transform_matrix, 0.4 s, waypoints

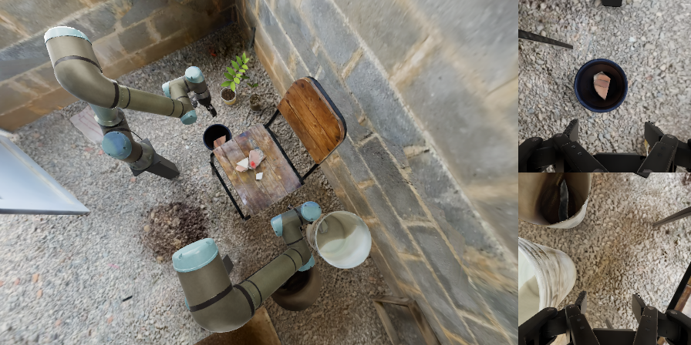R 545 -344 464, -4 -2 -100, -39 92 -1, 62. L 464 429 419, -3 -7 -100, -9 99 -7, 86. Camera 387 -241 1620, 10 16 -98, 84 -54 -1
right matrix: -0.920 -0.391 -0.036 0.545 -0.391 0.920 -0.024 -0.344 0.043 -0.008 -0.999 0.464; gripper: 0.062
left matrix: -0.995 -0.090 -0.030 0.464 -0.088 0.994 -0.072 0.429 0.037 -0.069 -0.997 0.419; gripper: 0.086

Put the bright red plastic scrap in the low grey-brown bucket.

right matrix: -0.964 -0.266 -0.010 0.578 -0.266 0.964 -0.013 -0.171 0.013 -0.010 -1.000 0.508; gripper: 0.063
left matrix: -0.995 -0.092 -0.031 0.464 -0.089 0.993 -0.071 0.429 0.037 -0.068 -0.997 0.419; gripper: 0.087
